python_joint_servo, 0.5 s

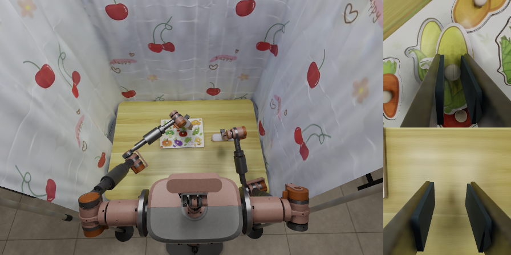R joints 123 -100 -101 -92 -7 107 11, 488 -184 89, 35 1 -94, 0 -100 -1, 26. L joints -133 -101 146 -59 -24 73 -16, 626 40 46, 28 -22 -93, -61 -80 0, 13. Camera -122 6 1382, 48 0 -88, -2 -100 -1
right.servo_j([2.153, -1.749, -1.758, -1.613, -0.126, 1.870, 0.188])
right.gripper.move(0.026)
left.servo_j([-2.324, -1.757, 2.548, -1.027, -0.419, 1.272, -0.279])
left.gripper.move(0.013)

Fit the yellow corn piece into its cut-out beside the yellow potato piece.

right.servo_j([2.155, -1.746, -1.754, -1.616, -0.125, 1.872, 0.185])
left.servo_j([-2.353, -1.755, 2.568, -0.977, -0.410, 1.221, -0.365])
left.gripper.move(0.008)
